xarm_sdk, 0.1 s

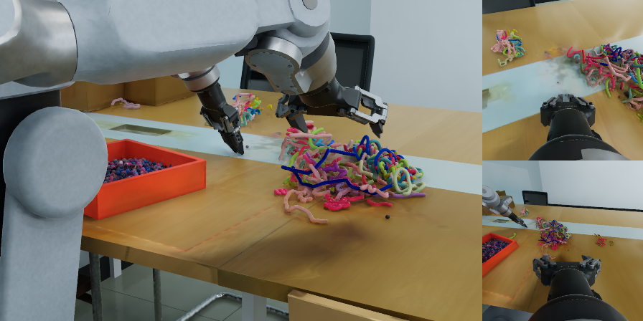R 295 -353 173, 78 18 -61, 25 -97 3, 102. L 618 92 11, 48 -10 -87, -19 -98 0, 19. Camera -579 -872 416, 75 60 -27, 62 -78 -1
right.set_servo_cartesian([294.8, -353.3, 173.1, 177.4, -52.7, 16.3])
right.set_gripper_position(850)
left.set_servo_cartesian([617.9, 92.5, 11.1, 179.9, -29.5, -11.1])
left.set_gripper_position(160)

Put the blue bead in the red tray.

left.set_servo_cartesian([617.9, 92.6, 11.0, 179.9, -29.6, -11.1])
left.set_gripper_position(143)
